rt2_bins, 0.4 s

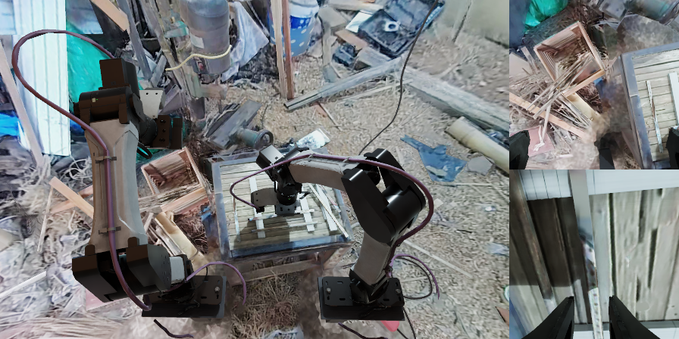R 225 -38 44, -1 1 -100, 100 9 -1, 22. L 279 271 315, 46 -1 -89, -1 -100 0, 90. Camera -152 38 869, 53 1 -85, 1 -100 -1

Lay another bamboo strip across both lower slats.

0 131 97 130 128 129 67 191 128 128 128 128 128 128 0
